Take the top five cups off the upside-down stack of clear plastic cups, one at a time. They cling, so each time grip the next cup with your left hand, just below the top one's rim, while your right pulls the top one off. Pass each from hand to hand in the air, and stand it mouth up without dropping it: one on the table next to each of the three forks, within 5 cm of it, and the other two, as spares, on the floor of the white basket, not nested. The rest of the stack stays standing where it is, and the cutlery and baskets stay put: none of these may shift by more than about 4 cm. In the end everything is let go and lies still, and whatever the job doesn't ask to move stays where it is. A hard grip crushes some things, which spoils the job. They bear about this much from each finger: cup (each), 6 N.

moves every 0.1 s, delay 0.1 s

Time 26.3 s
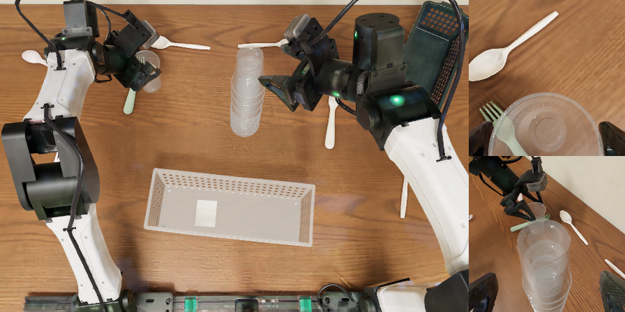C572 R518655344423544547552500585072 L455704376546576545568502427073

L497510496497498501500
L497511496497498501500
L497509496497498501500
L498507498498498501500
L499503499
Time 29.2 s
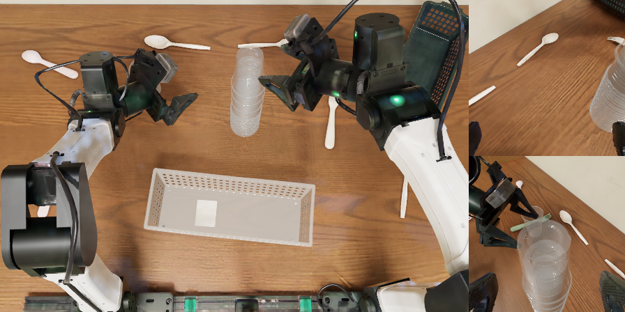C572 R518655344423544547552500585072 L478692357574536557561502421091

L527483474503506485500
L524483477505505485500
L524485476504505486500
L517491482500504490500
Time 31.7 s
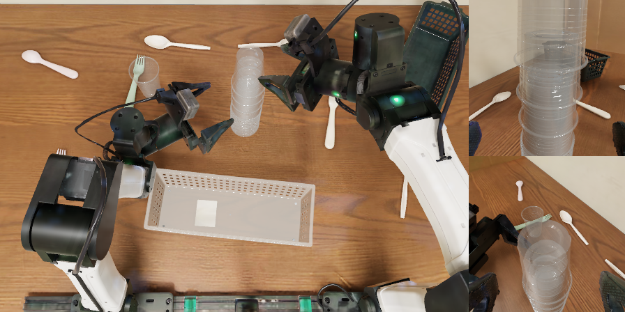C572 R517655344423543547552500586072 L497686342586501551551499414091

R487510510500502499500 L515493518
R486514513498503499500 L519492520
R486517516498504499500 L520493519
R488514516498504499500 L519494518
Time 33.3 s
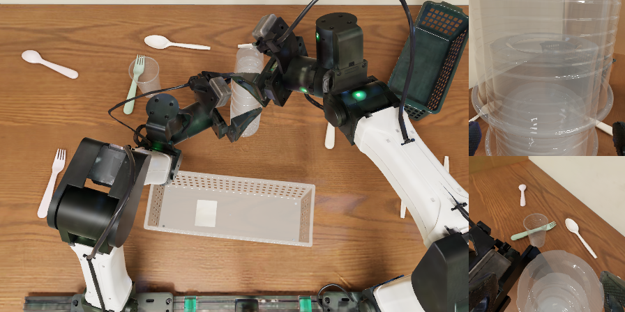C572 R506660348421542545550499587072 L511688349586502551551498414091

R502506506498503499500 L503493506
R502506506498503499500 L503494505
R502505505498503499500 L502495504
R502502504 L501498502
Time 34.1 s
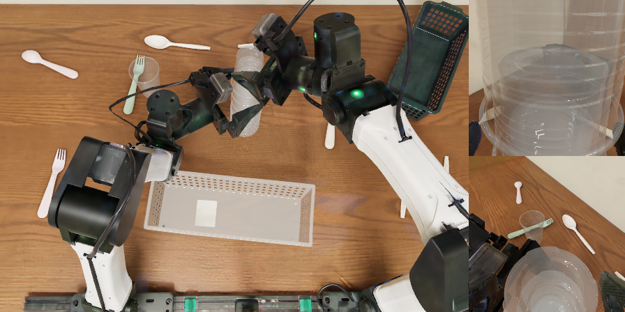C572 R506662350423544547552501585072 L511686350586501551551499414091

hold
R500499500500499500482 L500500500500500500480
R500499500500499500482 L500500500500500500480
R500500500500499500491 L500500500500500500490
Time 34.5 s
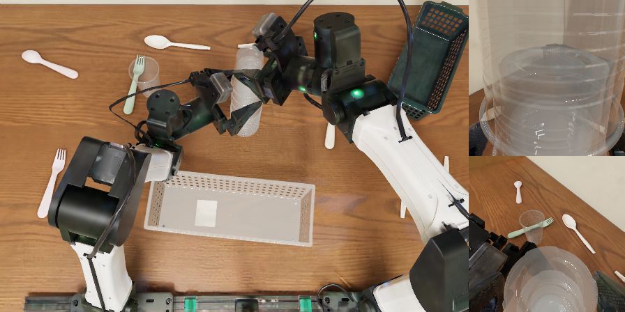C572 R506662350423544547552501585059 L511686350586501551551499414077

hold
hold
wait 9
R499494500501500501500
R498488501502500501500
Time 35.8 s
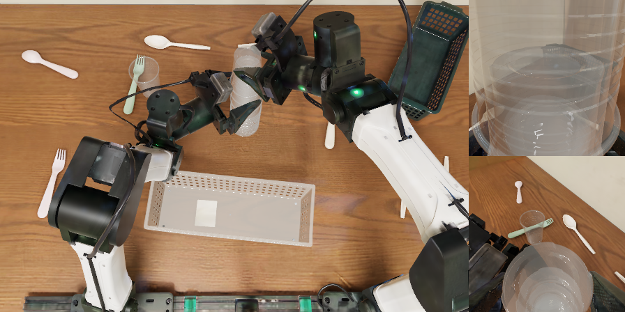C572 R506662350423544546552501586055 L511686350586501551551499414072

R499476501503500501500
R499464502504500502500
R500452501505500502500
R501450500505501502500
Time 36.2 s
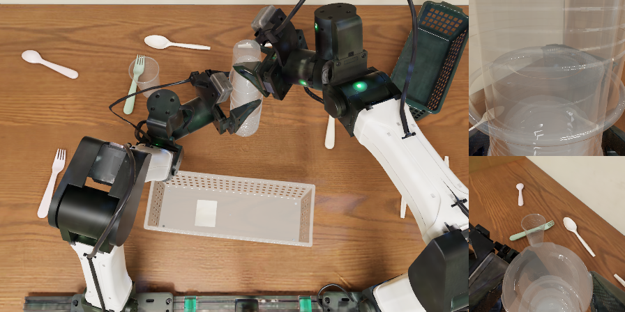C572 R506657350422544546551501586055 L511686350586501551551499414072

R502459500499503504500 L500501500500500500518
R503469500492505505500 L500501500500500500518
R503482500485506507500 L487500492500500500509
R502490501482507509500 L474499484
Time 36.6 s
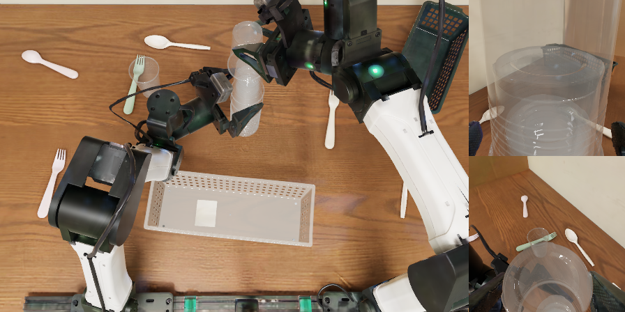C572 R505644349421543544551505586055 L511686350586501551551499414089

R503496502485507508500 L473500482
R505497503483508508500 L477481479501497496500
R506496503482508508500 L484462475503495492500
R506495504485508507500 L488463478502495492500
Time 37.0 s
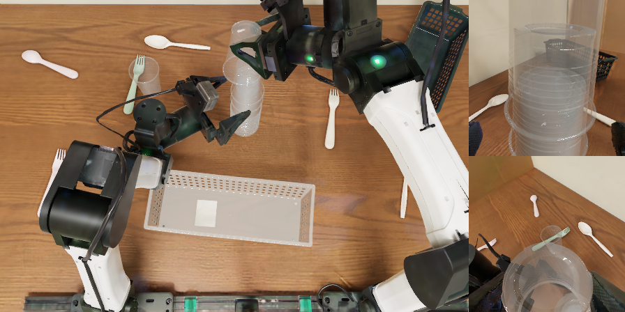C572 R505643348420545540554523581055 L505687346585501552552497415090

R506495503484508508500 L489461481501492491500
R506495502482508508500 L489463482499490489500
R506495503485508507500 L491466484500490490500
R506495503484508507500 L493462484500490489500
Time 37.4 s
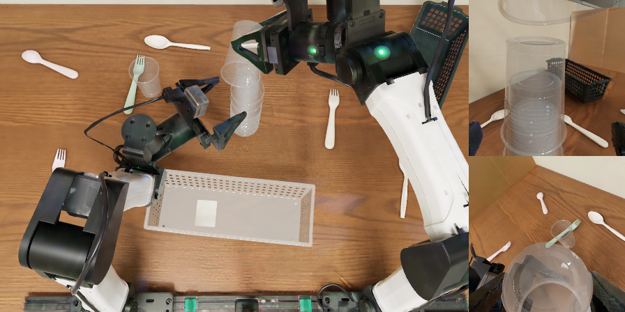C572 R505643348419547536556539573055 L502675340582493557557495418090

R506495502482508508500 L492462483499489489500
R506495504485507507500 L492467485499490490500
R506496503484508508500 L491465486500489489500
R506497502482508508500 L491467485498488489500
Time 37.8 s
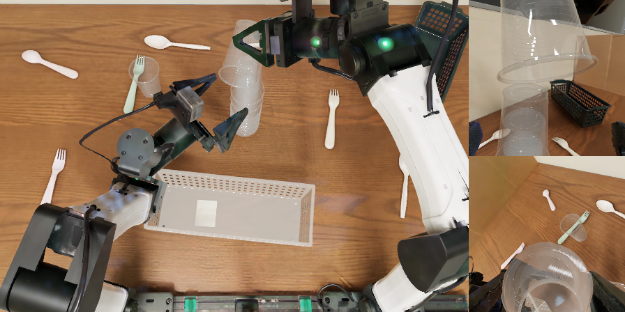C572 R506642348418547533556554563055 L501663336576484563563491423090

R506497502484507507500 L492472486498489490500
R506496503484508507500 L490465485500488489500
R506496502483508507500 L490468486499488489500
R506496502485507506500 L490472487499489490500
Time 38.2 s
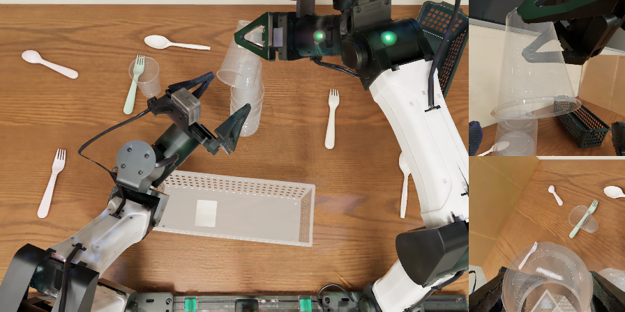C572 R506642347417547529555567550055 L501653331568478570568484429090

R505496503486507506500 L489473488500489490500
R505497503487506506500 L489478490499490491500
R505498502488506505500 L490479491499491492500
R506498502489506504500 L490480492500492493500
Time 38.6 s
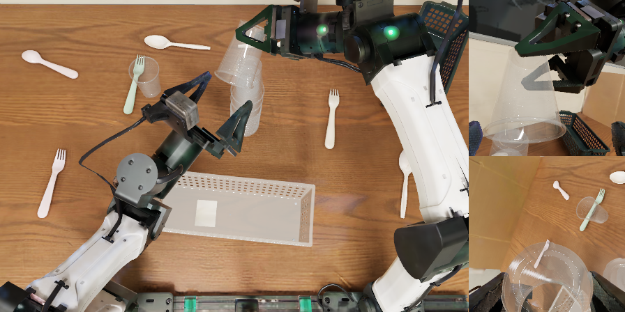C572 R506641347415546526553576538055 L501645328560473575572479434090

R506498503491505503500 L491481493501493493500
R505497503494505503500 L492483494501495494500
R506498503489506505500 L493486496501496495500
R506498502483507507500 L494488496501497496500
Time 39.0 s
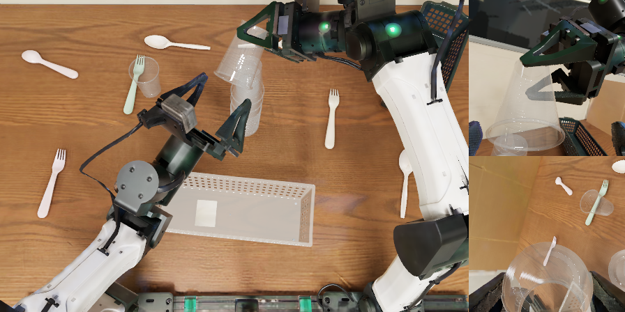C572 R507641347414546524551581530055 L500642326555472579575475439090

R507498502478508508500 L496489496502498497500
R507498502476509509500 L496488496502499497500
R506497502476509509500 L496488496502499497500
R506497501475509510500 L496488496503499497500
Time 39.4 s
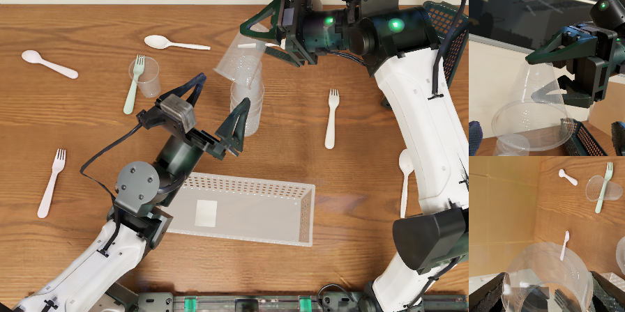C572 R507641347412544520546588510055 L499642326554472580576474440090

R506497501475509510500 L497490496502500498500
R507498500474509510500 L499494498
R506499501474509510500 L500496499
R506501501474509510500 L500498500
